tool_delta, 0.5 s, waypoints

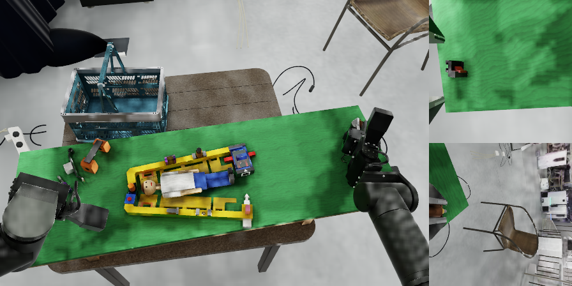R 416 770 566, 33 34 88, 93 1 -35, 15. L -405 723 253, -50 87 2, -5 0 -100, 61. Camera 937, 0 84 55, 100 0 0

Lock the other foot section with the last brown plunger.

R589480471505506496485 L500500500500500500501
